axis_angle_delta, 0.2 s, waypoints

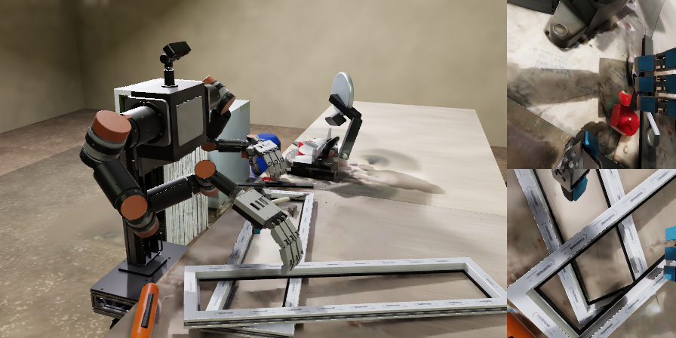R 593 -498 168, -29 8 -95, -65 72 25, 141, tips -101 -33 150, -163 -199 128, -134 -218 125, -104 -235 124. L 293 425 29, 21 7 -98, 92 -36 17, 82, tips -102 53 142, -123 153 144, -93 165 142, -63 177 139. Camera 990 -1678 863, -32 88 -34, 94 34 0

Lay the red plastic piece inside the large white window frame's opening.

right position: 0.0 0.0 0.0; gripper: 14.2; thumb: -0.1 0.0 0.0; index: 0.0 0.0 0.0; middle: 0.0 -0.1 0.0; ring: 0.1 0.1 0.1
left position: 0.0 -0.1 -0.8; rotation: -0.88 0.31 -0.37 0.2; gripper: 8.4; thumb: 0.0 0.0 0.0; index: 0.0 0.0 0.0; middle: 0.0 0.0 0.0; ring: 0.0 0.0 0.0
